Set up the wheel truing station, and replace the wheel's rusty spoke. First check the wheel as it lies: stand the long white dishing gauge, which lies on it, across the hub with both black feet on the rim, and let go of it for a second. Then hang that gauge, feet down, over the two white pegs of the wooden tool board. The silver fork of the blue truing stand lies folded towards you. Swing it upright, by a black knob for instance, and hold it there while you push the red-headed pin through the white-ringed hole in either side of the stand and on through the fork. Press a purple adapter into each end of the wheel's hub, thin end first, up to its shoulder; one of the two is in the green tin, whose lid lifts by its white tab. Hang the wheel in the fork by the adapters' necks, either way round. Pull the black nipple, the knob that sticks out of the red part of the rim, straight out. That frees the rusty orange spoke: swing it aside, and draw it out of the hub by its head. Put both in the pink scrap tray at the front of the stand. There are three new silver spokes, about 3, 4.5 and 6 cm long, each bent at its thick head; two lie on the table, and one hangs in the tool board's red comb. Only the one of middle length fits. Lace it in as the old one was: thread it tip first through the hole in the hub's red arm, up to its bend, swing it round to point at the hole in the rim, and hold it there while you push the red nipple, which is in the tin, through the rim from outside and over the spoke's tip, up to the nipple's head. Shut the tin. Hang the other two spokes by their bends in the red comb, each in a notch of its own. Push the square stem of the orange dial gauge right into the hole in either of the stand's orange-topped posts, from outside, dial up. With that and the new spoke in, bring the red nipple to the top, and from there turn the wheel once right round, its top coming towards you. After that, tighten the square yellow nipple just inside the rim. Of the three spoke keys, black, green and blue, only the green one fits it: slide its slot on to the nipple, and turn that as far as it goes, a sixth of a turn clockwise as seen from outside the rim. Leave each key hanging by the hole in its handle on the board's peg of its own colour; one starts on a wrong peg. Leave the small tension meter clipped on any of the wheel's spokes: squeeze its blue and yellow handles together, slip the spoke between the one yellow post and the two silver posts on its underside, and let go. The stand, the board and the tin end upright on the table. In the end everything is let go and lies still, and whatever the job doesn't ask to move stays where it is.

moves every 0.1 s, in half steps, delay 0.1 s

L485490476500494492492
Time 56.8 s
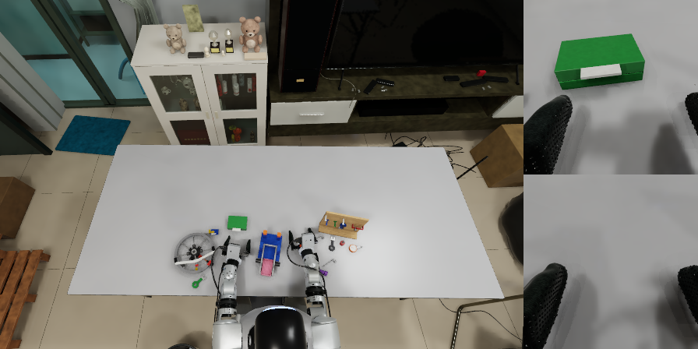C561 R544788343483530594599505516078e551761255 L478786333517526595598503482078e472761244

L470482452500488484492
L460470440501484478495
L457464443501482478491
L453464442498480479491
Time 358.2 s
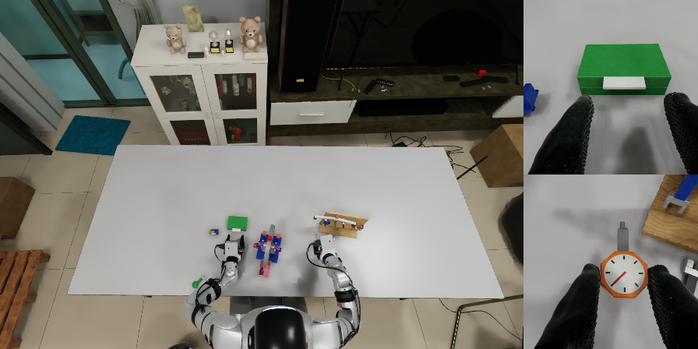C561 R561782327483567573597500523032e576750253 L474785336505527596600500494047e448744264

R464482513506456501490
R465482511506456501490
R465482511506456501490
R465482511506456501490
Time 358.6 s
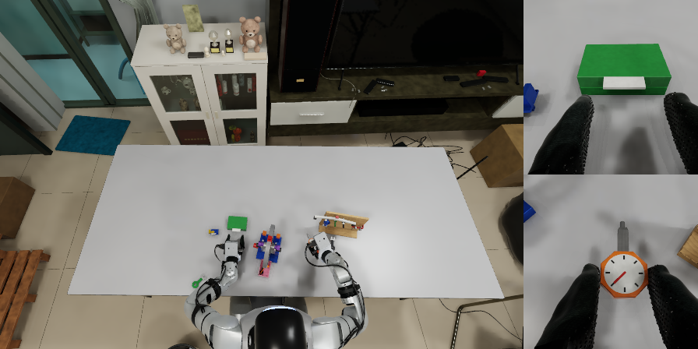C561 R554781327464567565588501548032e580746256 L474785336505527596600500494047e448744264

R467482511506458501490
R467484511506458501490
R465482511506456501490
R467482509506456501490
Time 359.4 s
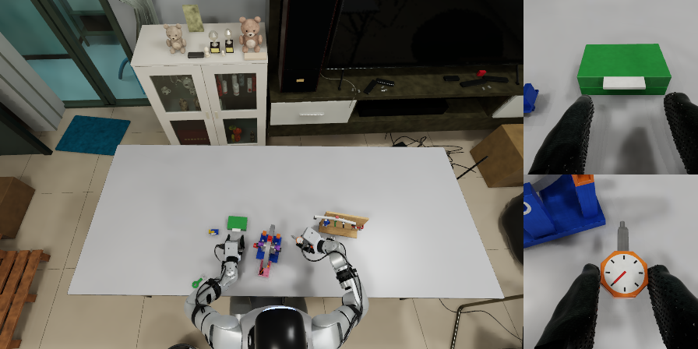C561 R540779328434566536550502587032e579740267 L474785336505527596600500494047e448744264

R477484509506472501490
R488484510505484503490
R488482510505486503490
R487480511507484504490
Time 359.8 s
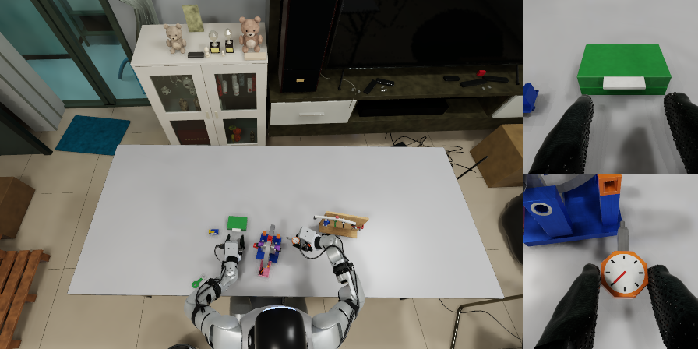C561 R536779327430567525535502594032e576739272 L474785336505527596600500494047e448744264

R481478512507480506490
R483480513507480506490
R485482511505484503490
R492482510505492503490
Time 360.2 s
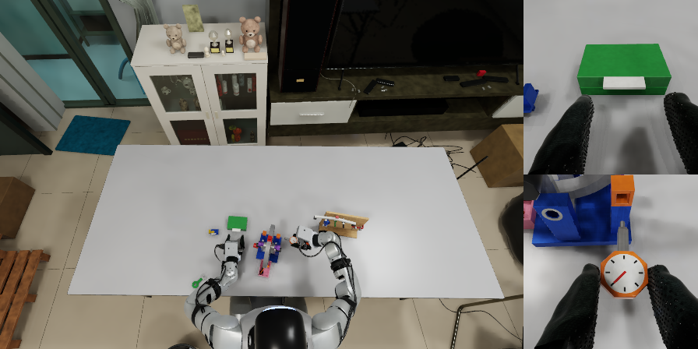C561 R533779327427566516524502597032e574738275 L474785336505527596600500494047e448744264

R496482509505498503490
R497480512507500506490
R497480512507500506490
R497480512507500506490
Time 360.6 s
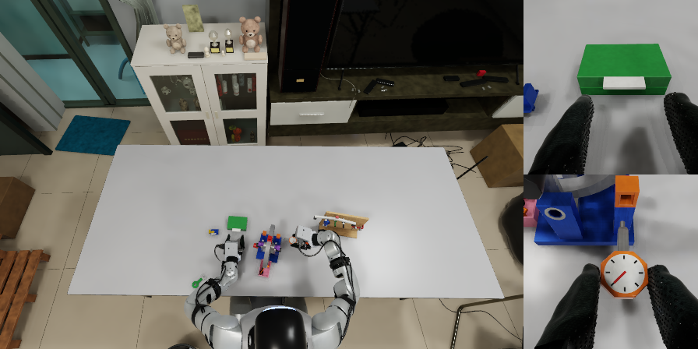C561 R533779327427567514521502598032e573738276 L474785336505527596600500494047e448744264

R497480512507500506490
R497482512505502505490
R498488508
R499494504
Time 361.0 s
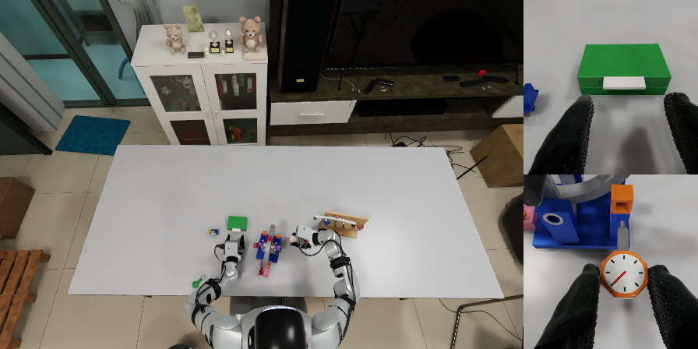C561 R533777328426565516521501598032e573738276 L474785336505527596600500494047e448744264

R498496502
hold
hold
R485498501502498502490
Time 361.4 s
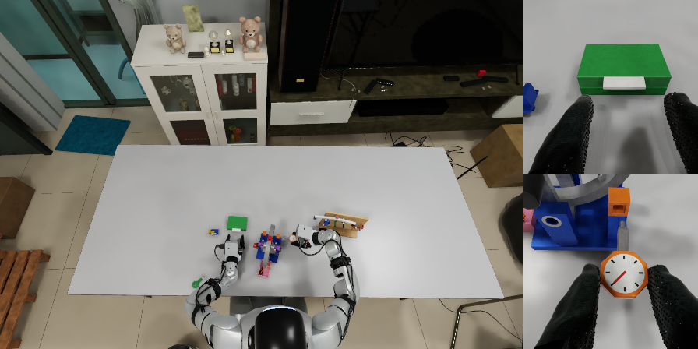C561 R533777329426565516522500598032e573738276 L474785336505527596600500494047e448744264

R475496501503498505490
R473498502
R479500503
R481502502
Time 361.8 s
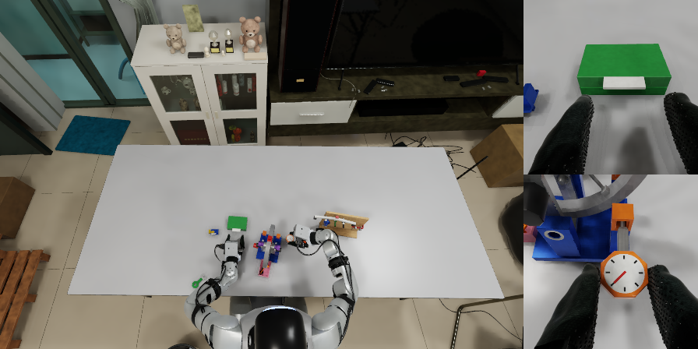C561 R529776329424563516521500598032e572738276 L474785336505527596600500494047e448744264

R483502502
R481502502
R481500504
R481500504
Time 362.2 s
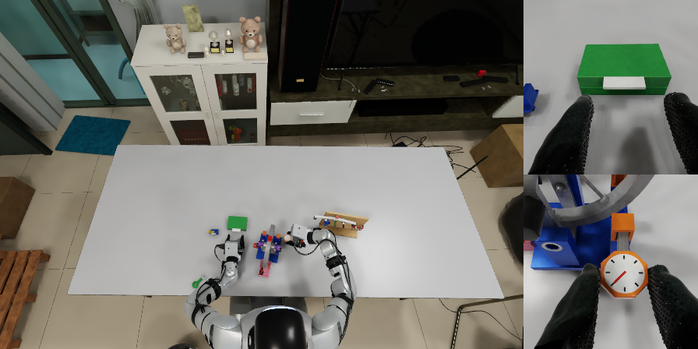C561 R527777329424563516522501598032e571739277 L474785336505527596600500494047e448744264

R481500504
R481500504
R481500504
R487500503
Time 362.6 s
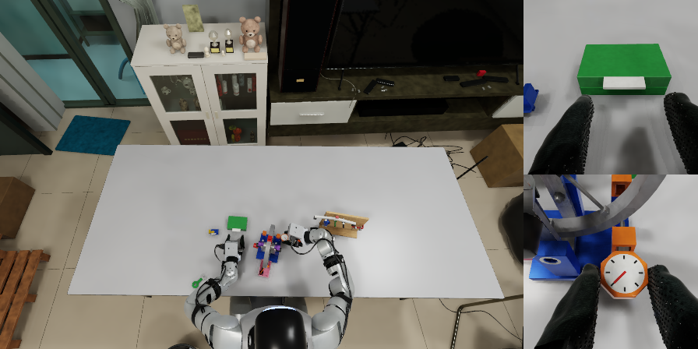C561 R524777330424563516522501598032e569739278 L474785336505527596600500494047e448744264

R493500503
R494500501
R494500501
R494500501
R494500501
R494500501
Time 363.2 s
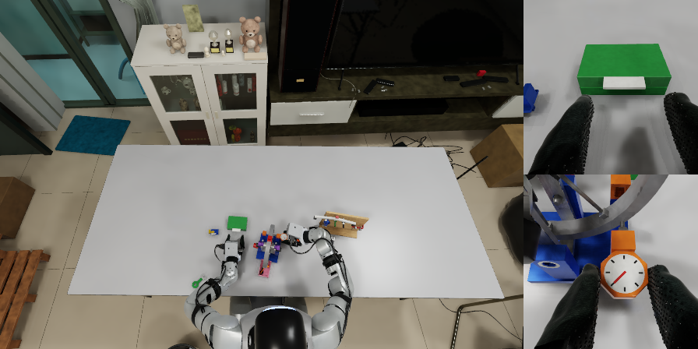C561 R523777330424563516522500598032e569739278 L474785336505527596600500494047e448744264

R496500499
hold
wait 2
R498500500500498500514
R498500500500498500512
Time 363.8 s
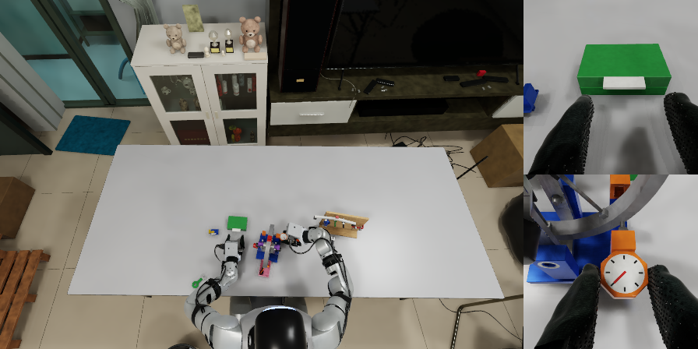C561 R523777330425564517521500598032e569739278 L474785336505527596600500494047e448744264

R498500498500500500510
R510504500
R510504500
R508502502
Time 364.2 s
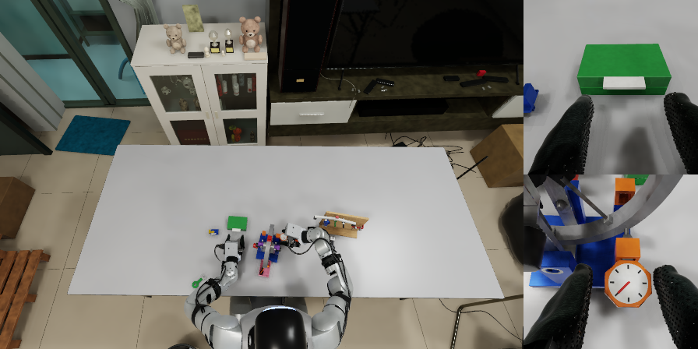C561 R522776330424563516520499598042e569739278 L474785336505527596600500494047e448744264

R523486499
R540472495
R526446492501500513492
R498430491505500524492
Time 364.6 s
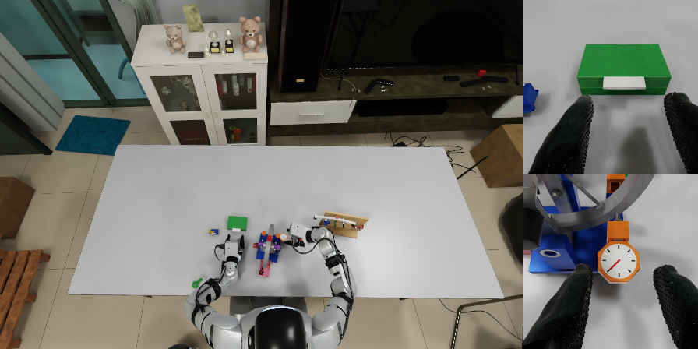C561 R527774330425564518522498598041e571738277 L474785336505527596600500494047e448744264

R473426494507500534483
R462428498508502539487
R455440500509502541482
R453450500509502541488
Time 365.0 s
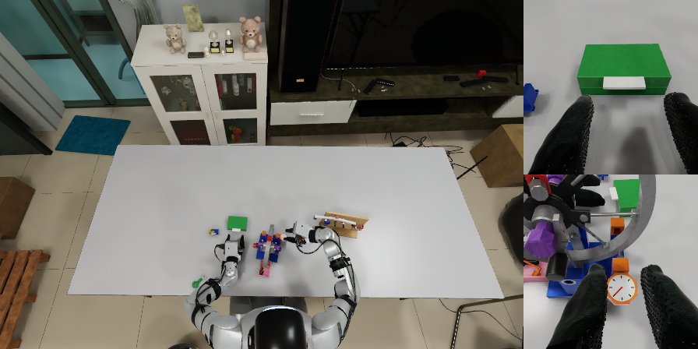C561 R523763329415549520523500597021e574738275 L474785336505527596600500494047e448744264

R463468500509502535482
R473476502506502526487
R479484502506502520500
R481488502504502519500
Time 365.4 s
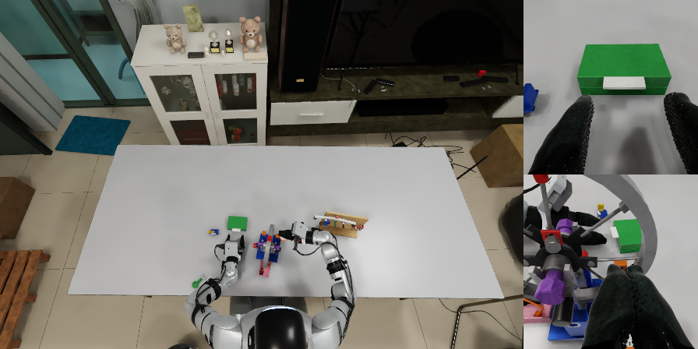C561 R517758329408532523524500597000e572742274 L474785336505527596600500494047e448744264

R482490500504502517500
R488490499503500513500
R494492499503500507500
R498494500
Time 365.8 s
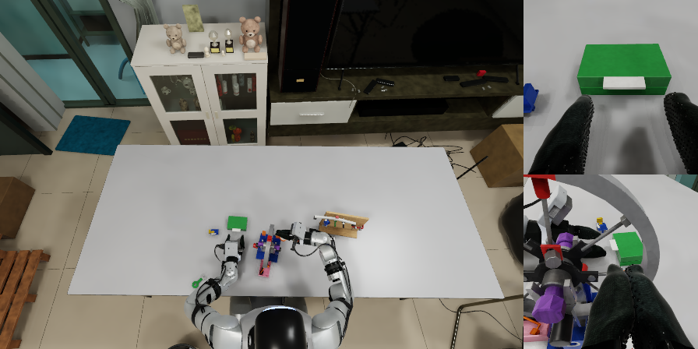C561 R515758329406525524525500597000e570744273 L474785336505527596600500494047e448744264

R496496499
R496496499
R496496499
R498496500
hold
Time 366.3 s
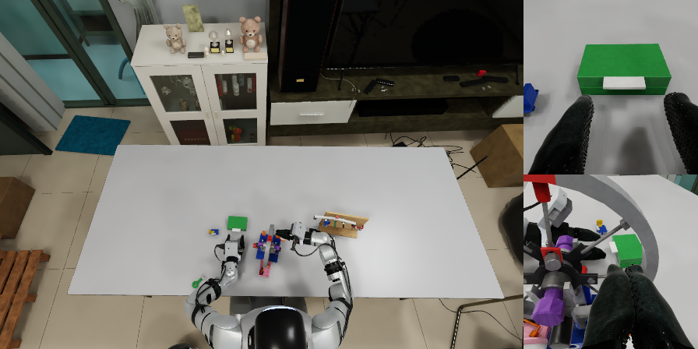C561 R515757330406524524525500597000e570744273 L474785336505527596600500494047e448744264

hold
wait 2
R485506503
R470510508
R464502504500500502500
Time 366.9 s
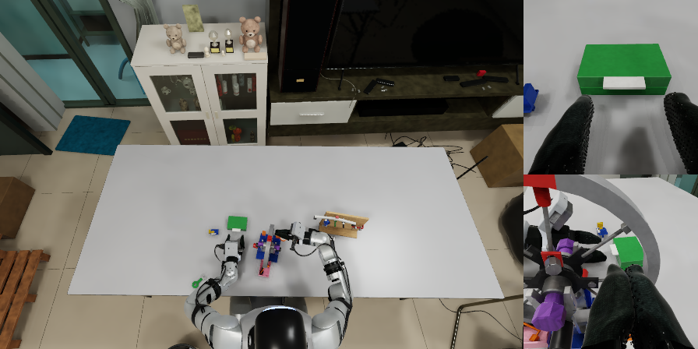C561 R513757330406522524525501597000e569744273 L474785336505527596600500494047e448744264

R470494497502500500500
R481478483503504505500
R484466470502506509500
R487460458502508509500
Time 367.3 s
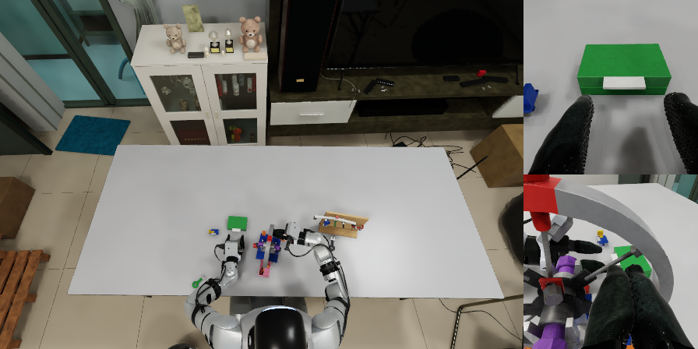C561 R509755329406520526527501596000e568745273 L474785336505527596600500494047e448744264

R488460454505508507500
R487472448503510505500
R487480446503510503500
R486494444502510500500
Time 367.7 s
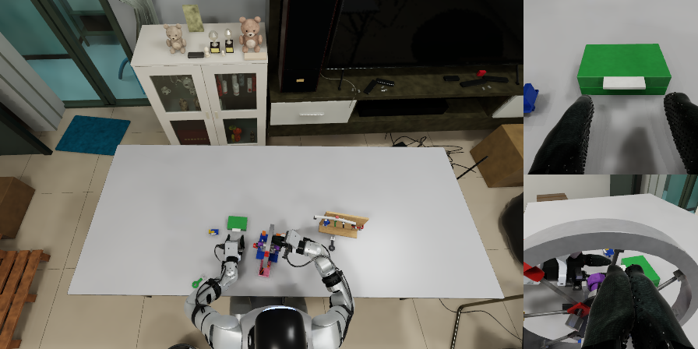C561 R507750321407515533533501594000e571748266 L474785336505527596600500494047e448744264

R488504444501512496500
R487518448499510494500
R489528450498510489500
R489542459497508487500
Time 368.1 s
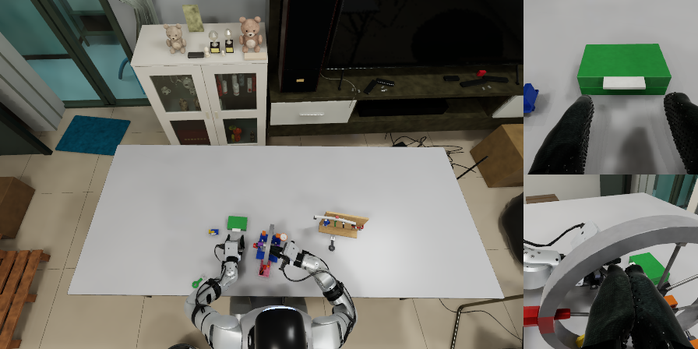C561 R505751312409516539540502592000e573751258 L474785336505527596600500494047e448744264

R492552463496506483500
R495558476496504483500
R496564481494502482500
R497566493494500482500
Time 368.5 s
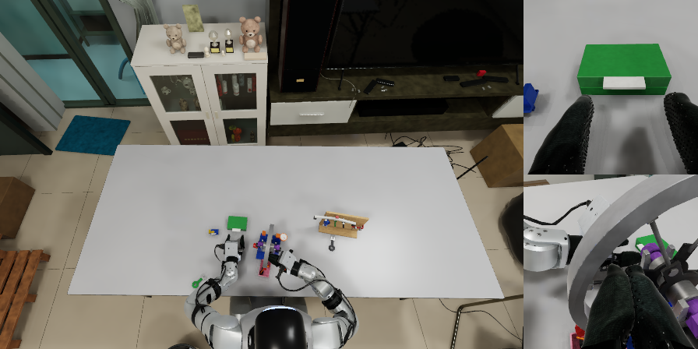C561 R504759307413524542544501590000e573752253 L474785336505527596600500494047e448744264

R500564500494498482500
R500548502495498487500
R501540504494496488500
R500534508496494491500
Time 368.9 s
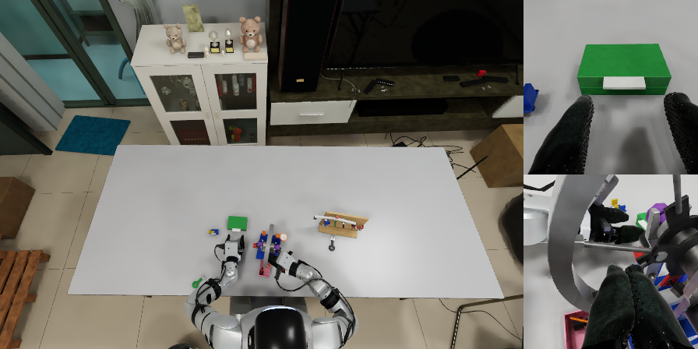C561 R505767308415532542544500590000e573753254 L474785336505527596600500494047e448744264

R502536511496494491500
R503532507498496491500
R503526505498496491500
R503522507497496493500
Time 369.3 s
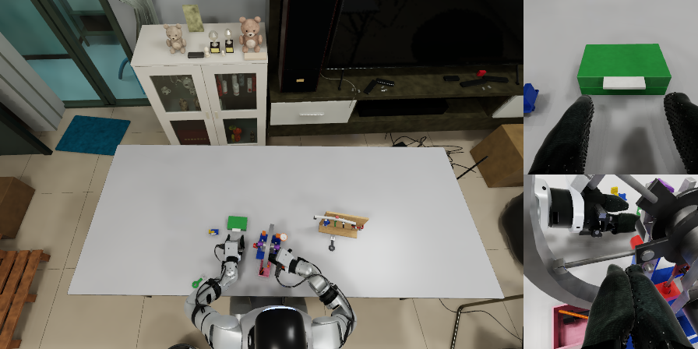C561 R505771310415536539542501591000e572752256 L474785336505527596600500494047e448744264

R502520509499496494500
R502520509499496494500
R501518506499496494500
R500514502
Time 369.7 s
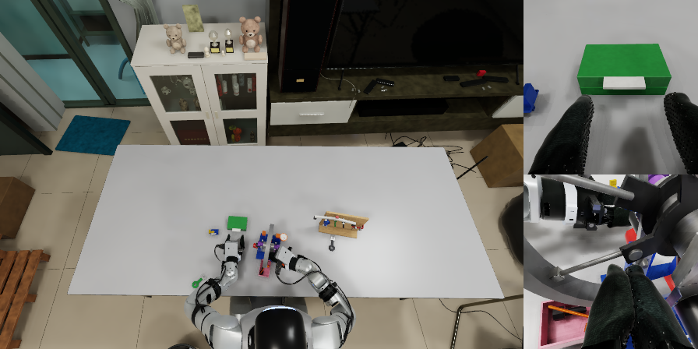C561 R506774312415538537540500591000e572752258 L474785336505527596600500494047e448744264

R500510498
R499508496
R499506496
R499506496
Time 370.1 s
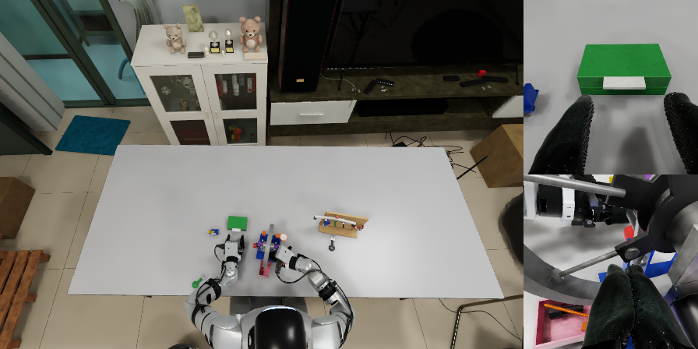C561 R506774313415538537540501592000e571752259 L474785336505527596600500494047e448744264

R499506496
R499504496
hold
hold
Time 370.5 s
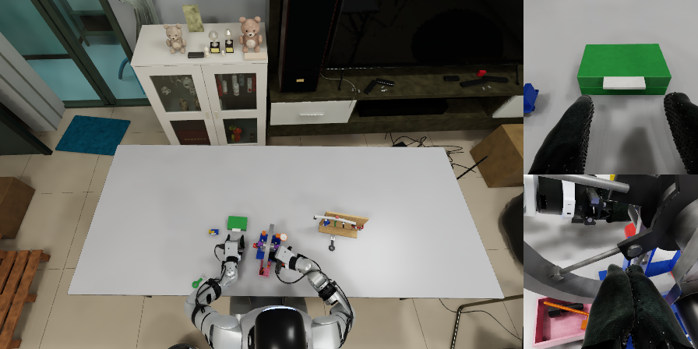C561 R506775313416539537540500592000e571752259 L474785336505527596600500494047e448744264

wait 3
R514492491
R529482480500502502500
R542452468501500504500
R545426463501498506500
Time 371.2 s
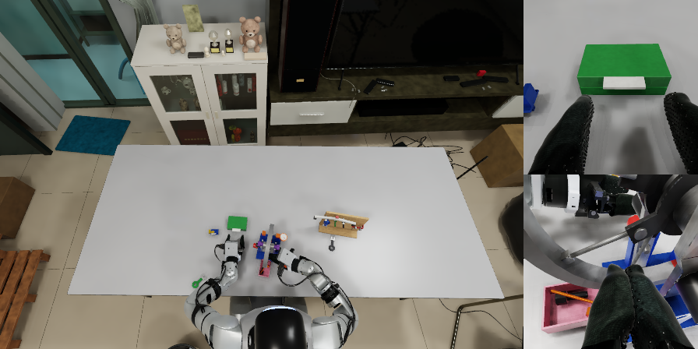C561 R509774310416540537540500592000e574751257 L474785336505527596600500494047e448744264

R541402491504490509500
R536390520505484515500
R524420557505482515500
R518456574501486515500
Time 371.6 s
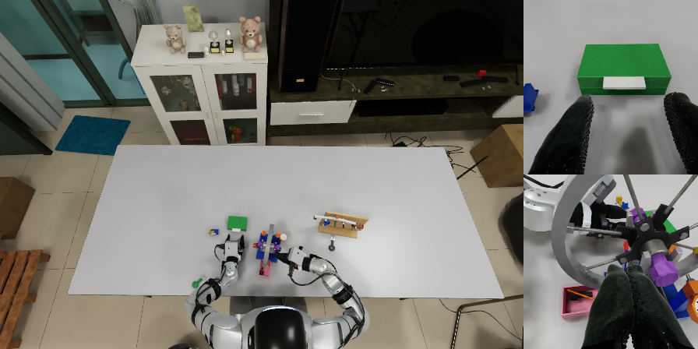C561 R515759309412535531533499594000e580745257 L474785336505527596600500494047e448744264

R513480579501490513500
R512496556498494508500
R508512545
R501518539
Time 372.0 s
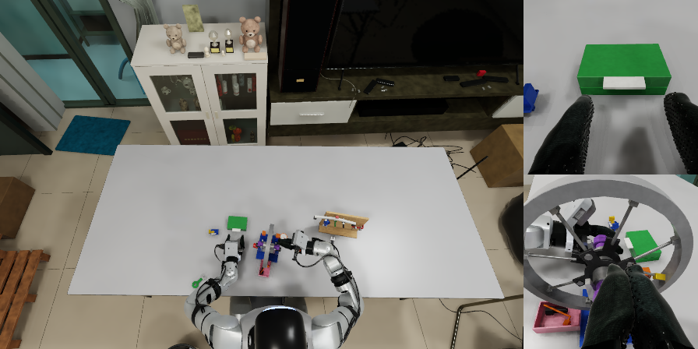C561 R516755320407528525526500597000e577743266 L474785336505527596600500494047e448744264

R498518538502500502500
R500516535
R502512529
R503508525
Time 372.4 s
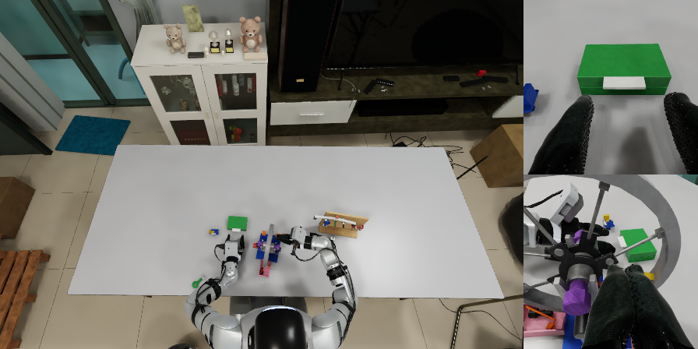C561 R515758325407527524525501597000e573744270 L474785336505527596600500494047e448744264

R502506521502500500500
R500504520
R500504520
R500504520
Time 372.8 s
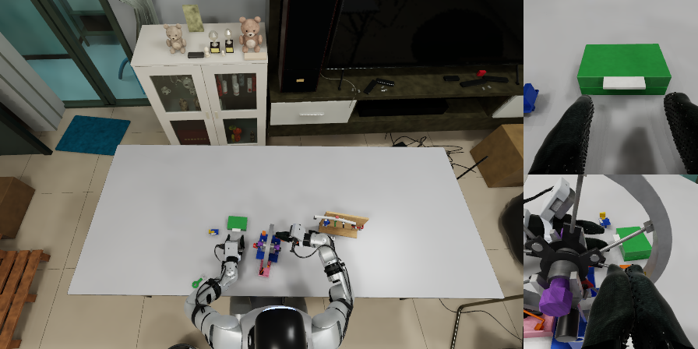C561 R515760328407527523525501597000e570744272 L474785336505527596600500494047e448744264

R503500515
R504496509
R503494505
R503492505
